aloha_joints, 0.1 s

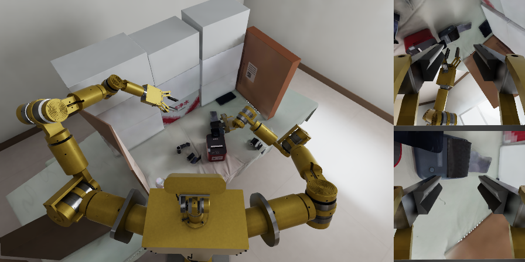R joints -30 71 42 -78 27 84 -55, 648 -164 119, 59 11 -80, 76 26 60, 54. L joints -66 72 89 -92 -24 -40 112, 573 129 390, 34 -56 -75, 90 -6 44, 44. Camera -193 -15 1255, 56 2 -83, 2 -100 -1
[-1.145, 1.258, 1.562, -1.611, -0.412, -0.690, 1.961, 0.49, -0.528, 1.232, 0.739, -1.364, 0.474, 1.471, -0.962, 0.60]

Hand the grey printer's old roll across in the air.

[-1.145, 1.258, 1.562, -1.611, -0.412, -0.690, 1.961, 0.50, -0.502, 1.213, 0.765, -1.285, 0.499, 1.513, -1.099, 0.62]
